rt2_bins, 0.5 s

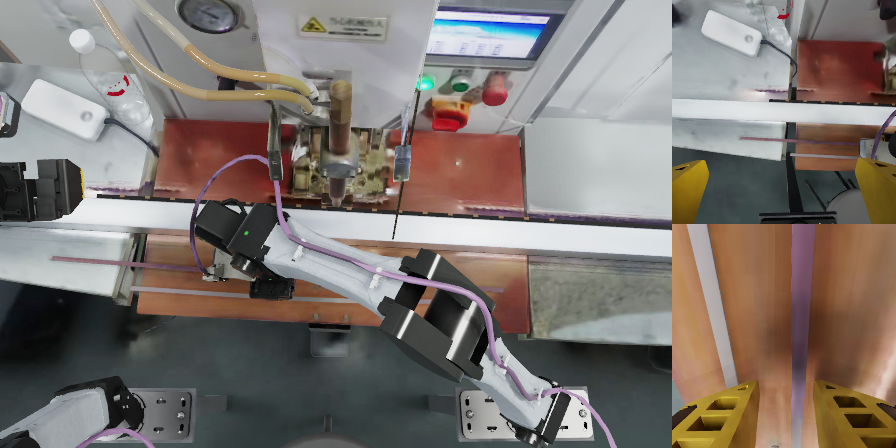R 216 80 3, 0 1 -100, 100 -6 0, 29. L 270 347 296, 46 -1 -89, -1 -100 1, 93. Camera 37 -8 877, 30 -1 -95, 0 -100 1

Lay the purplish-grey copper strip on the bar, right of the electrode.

0 129 128 130 128 127 128 255 127 127 127 129 129 125 10
